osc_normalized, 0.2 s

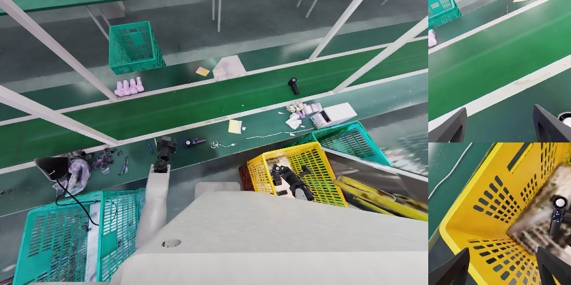R 245 -402 151, 63 -15 -76, -58 -74 -34, 62. L 441 336 197, 93 2 -38, -8 -96 -27, 61. Base. Camera 162 58 919, 33 -1 -94, 0 -100 1

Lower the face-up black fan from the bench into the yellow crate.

[0.109, 0.137, 0.004, -0.009, -0.080, 0.112, -0.40, 0.000, 0.000, 0.000, 0.000, 0.000, 0.000, -0.39, 0.000, 0.000, 0.000]
